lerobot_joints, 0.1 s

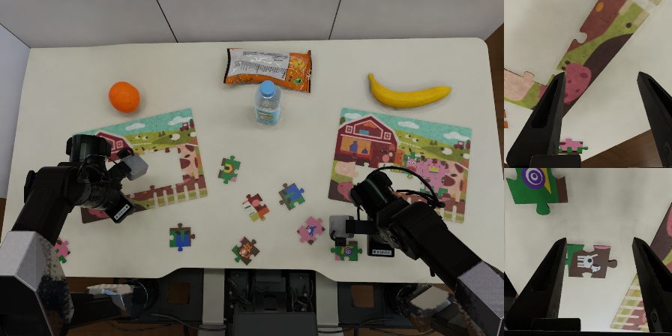R joints 31 94 -59 57 1 -54, 164 -222 42, -1 -1 -100, 100 -5 -1, 54. L joints -1 98 -69 62 0 44, 223 329 65, 0 0 -100, -69 -72 1, 59. Camera 147 -2 849, 19 5 -98, 1 -100 -5
{"right_j1.pos": 31.2, "right_j2.pos": 93.7, "right_j3.pos": -58.8, "right_j4.pos": 57.1, "right_j5.pos": 0.6, "right_j6.pos": -54.2, "right_grip.pos": 55, "left_j1.pos": -0.5, "left_j2.pos": 98.5, "left_j3.pos": -68.8, "left_j4.pos": 62.4, "left_j5.pos": -0.3, "left_j6.pos": 43.7, "left_grip.pos": 60}

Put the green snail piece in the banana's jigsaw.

{"right_j1.pos": 40.4, "right_j2.pos": 93.6, "right_j3.pos": -58.8, "right_j4.pos": 57.1, "right_j5.pos": 0.9, "right_j6.pos": -47.3, "right_grip.pos": 53, "left_j1.pos": -0.5, "left_j2.pos": 98.5, "left_j3.pos": -68.8, "left_j4.pos": 62.4, "left_j5.pos": -0.3, "left_j6.pos": 43.7, "left_grip.pos": 60}
